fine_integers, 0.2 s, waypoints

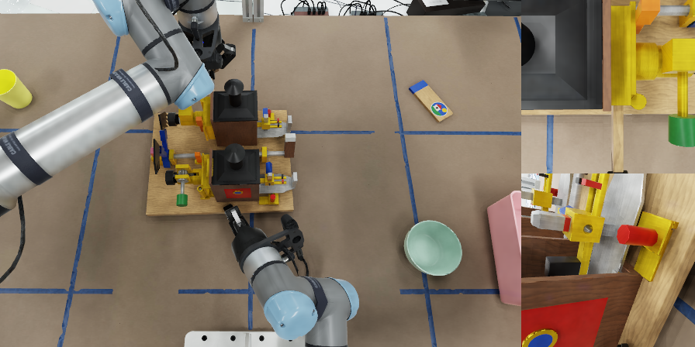R 376 47 43, 72 40 -57, -50 -26 -83, 0. L 687 94 130, 0 0 -100, -3 100 0, 8. Camera 187 -18 796, 35 -1 -94, 0 -100 1
37648,4722,4259,-19168,11502,-5961,9,68673,9359,12975,-429,31401,-3,815

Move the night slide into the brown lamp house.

37533,4519,3570,-19320,11489,-5980,105,68980,9455,13010,-426,31383,-14,14
